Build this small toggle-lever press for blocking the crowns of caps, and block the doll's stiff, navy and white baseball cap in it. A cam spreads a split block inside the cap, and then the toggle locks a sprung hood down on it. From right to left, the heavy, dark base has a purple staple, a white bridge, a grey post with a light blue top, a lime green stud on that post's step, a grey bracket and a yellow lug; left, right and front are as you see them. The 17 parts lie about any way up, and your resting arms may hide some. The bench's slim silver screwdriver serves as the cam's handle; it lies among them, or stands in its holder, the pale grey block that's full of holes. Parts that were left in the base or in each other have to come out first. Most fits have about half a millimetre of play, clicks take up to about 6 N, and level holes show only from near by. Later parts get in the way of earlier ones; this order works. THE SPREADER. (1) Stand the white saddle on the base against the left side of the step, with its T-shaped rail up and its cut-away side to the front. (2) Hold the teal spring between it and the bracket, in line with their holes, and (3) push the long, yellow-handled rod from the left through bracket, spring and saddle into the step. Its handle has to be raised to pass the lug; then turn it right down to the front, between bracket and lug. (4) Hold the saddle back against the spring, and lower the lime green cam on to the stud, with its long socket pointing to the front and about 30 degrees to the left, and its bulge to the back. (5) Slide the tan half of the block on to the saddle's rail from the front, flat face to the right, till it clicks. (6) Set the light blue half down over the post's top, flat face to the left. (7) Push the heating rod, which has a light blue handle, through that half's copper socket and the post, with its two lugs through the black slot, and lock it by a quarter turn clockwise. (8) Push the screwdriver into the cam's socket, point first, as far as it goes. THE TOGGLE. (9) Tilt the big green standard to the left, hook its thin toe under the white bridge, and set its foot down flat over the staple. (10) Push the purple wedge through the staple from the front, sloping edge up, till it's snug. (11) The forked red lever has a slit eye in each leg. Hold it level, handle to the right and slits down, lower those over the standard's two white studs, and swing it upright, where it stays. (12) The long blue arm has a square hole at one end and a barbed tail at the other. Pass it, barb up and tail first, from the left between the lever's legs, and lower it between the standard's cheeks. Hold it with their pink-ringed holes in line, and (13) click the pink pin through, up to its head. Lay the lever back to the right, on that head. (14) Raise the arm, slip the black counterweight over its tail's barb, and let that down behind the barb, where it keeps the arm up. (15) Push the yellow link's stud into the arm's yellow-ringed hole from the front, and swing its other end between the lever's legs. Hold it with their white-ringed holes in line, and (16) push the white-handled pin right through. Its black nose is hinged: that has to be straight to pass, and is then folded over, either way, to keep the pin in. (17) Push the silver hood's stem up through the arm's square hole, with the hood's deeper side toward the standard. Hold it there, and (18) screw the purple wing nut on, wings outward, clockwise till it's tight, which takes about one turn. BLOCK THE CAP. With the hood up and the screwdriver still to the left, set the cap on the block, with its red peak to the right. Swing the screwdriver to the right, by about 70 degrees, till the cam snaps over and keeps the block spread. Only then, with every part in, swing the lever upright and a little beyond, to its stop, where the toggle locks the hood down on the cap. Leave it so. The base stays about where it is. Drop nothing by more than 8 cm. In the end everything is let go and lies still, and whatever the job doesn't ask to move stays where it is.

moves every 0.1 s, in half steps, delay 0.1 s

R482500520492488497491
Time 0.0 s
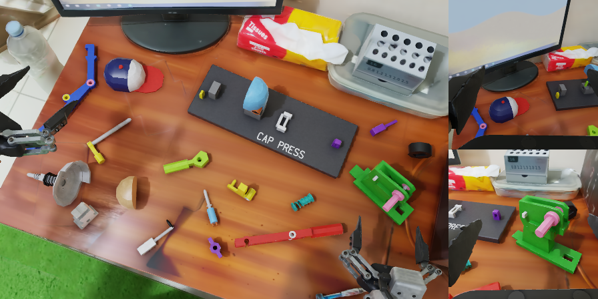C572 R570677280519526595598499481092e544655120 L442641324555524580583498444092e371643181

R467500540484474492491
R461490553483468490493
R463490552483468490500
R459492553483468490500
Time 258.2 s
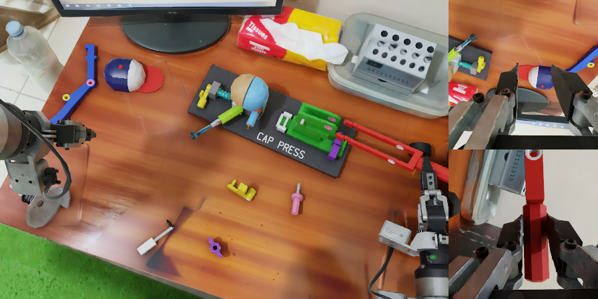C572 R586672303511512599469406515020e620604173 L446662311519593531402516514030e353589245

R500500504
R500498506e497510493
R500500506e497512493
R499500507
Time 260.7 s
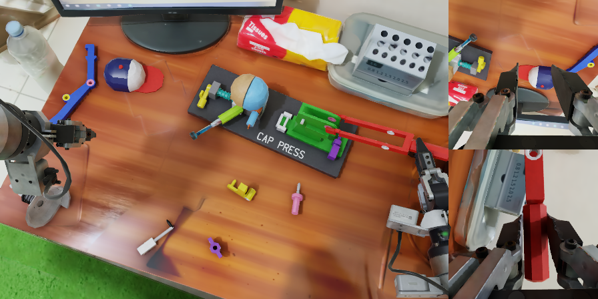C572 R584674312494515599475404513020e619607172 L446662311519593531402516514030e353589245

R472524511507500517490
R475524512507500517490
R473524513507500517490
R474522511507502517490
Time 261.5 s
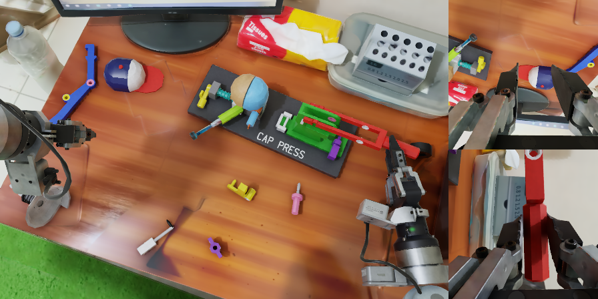C572 R576681316493505600493400505020e616619180 L446662311519593531402516514030e353589245

R487512505503500507490
R489510505503500507490e492524501
R489510505502500506490e492522501
R489510505502500506490
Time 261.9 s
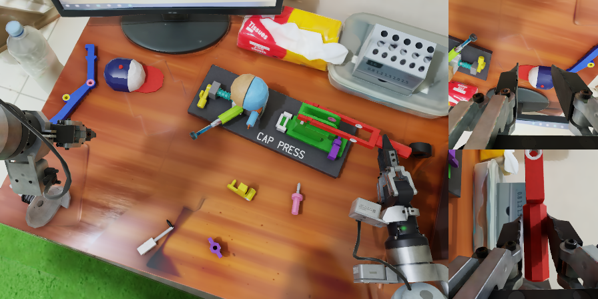C572 R573683317493502600499400502020e615623181 L446662311519593531402516514030e353589245

R489506505
R494506502
hold
hold
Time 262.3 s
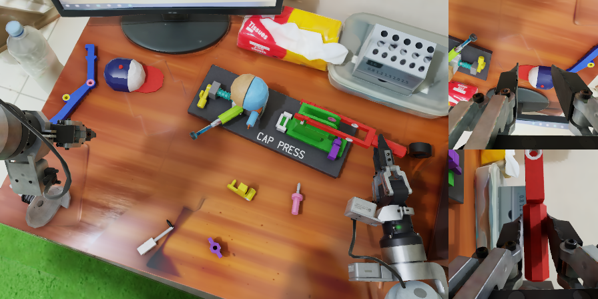C572 R572684317493501600500400501020e614625182 L446662311519593531402516514030e353589245

hold
R498504501
R498508501
R500510500
R500512500
R500510500
R500508500
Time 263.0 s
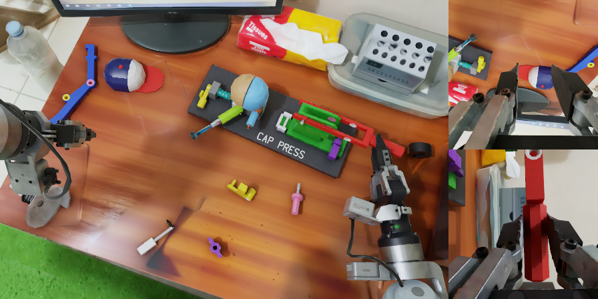C572 R571685318493501600501400501020e613626183 L446662311519593531402516514030e353589245

R500508500
R498508501
R496506502
R496504502
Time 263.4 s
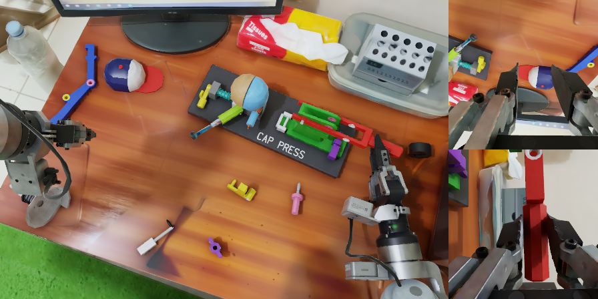C572 R571686318493501600501400501020e613627183 L446662311519593531402516514030e353589245

R497508499
R497510499
R499514498
R501512497
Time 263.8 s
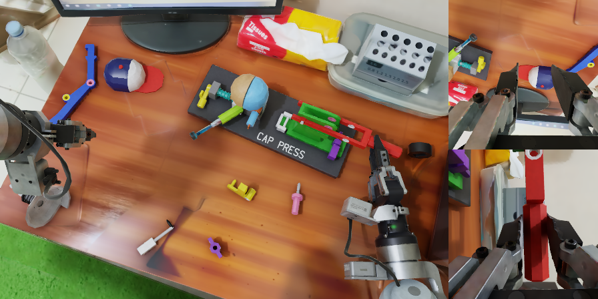C572 R571687318493501600500400501020e613627183 L446662311519593531402516514030e353589245

R502508499
R500504500
R499504498
R499504498
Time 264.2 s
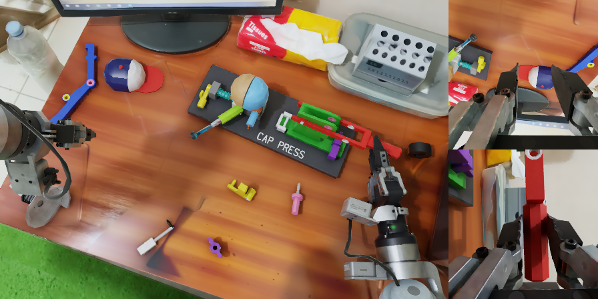C572 R571687318493501600501400501020e613627183 L446662311519593531402516514030e353589245

R499504498
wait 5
R500484500495500487490
R499468503487502473490
R495456504484500467490
R493452503485500469490
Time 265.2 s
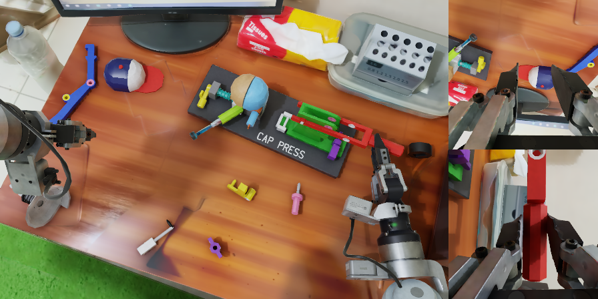C572 R571684318494508600488401507020e615623183 L446662311519593531402516514030e353589245

R489450505485500469490
R485450506487498469490
R482452509488498470490e507474497
R480452510486500471490e504482500
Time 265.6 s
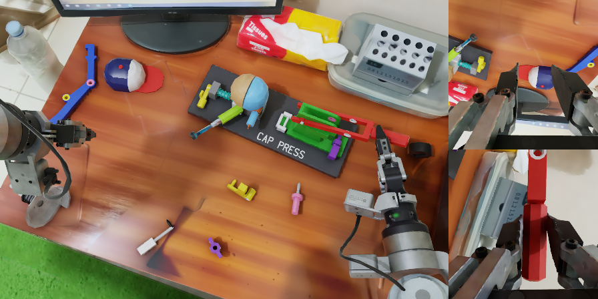C572 R569675319498521598462409519020e618613183 L446662311519593531402516514030e353589245

R478454509486500471490
R474454511485498469490
R471456514487498469490
R469458515487498469490e497498534
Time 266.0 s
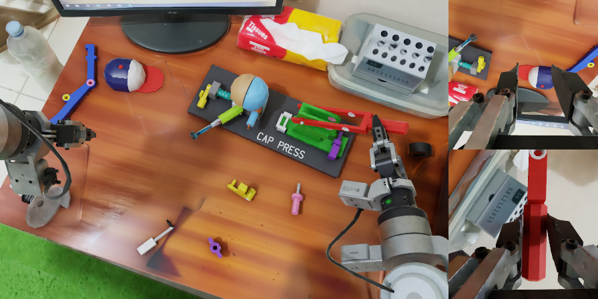C572 R566668321505532595443423529020e618610187 L446662311519593531402516514030e353589245

R467460514487498469490e494506537
R465462514486498471490
R462466518486498471490
R460468519487498469490
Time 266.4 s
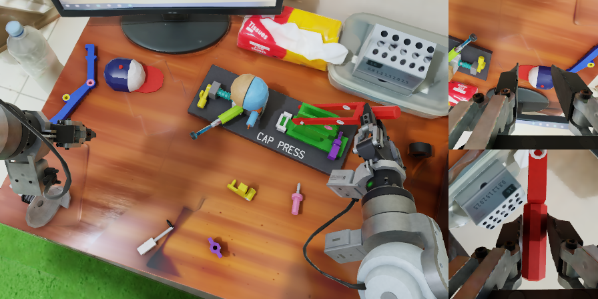C572 R561662323513540591427442536020e617609197 L446662311519593531402516514030e353589245

R457470517487498469490e477508574
R457472517485496469490e472510574
R456478520485498469490
R457480522485498469490
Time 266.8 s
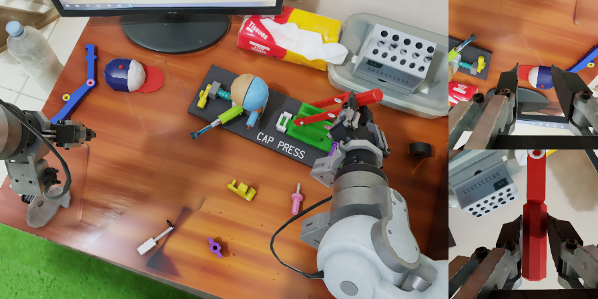C572 R554657326523545586416464541020e611608213 L446662311519593531402516514030e353589245

R457484522485498469490
R458488519484498467490
R460490519487498469490
R466494516489498474490
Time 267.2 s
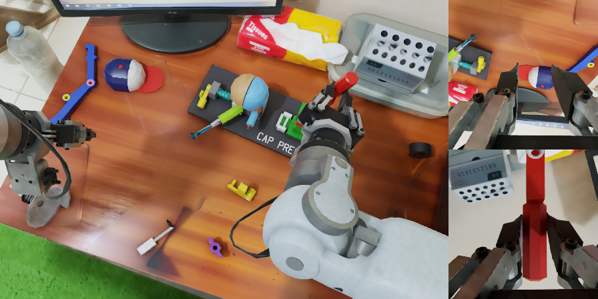C572 R546655330533548581411488543020e603605229 L446662311519593531402516514030e353589245

R474496515491498482490e460464555
R485498511494500490490e476462536
R488498507496500491490
R488500507495500489490
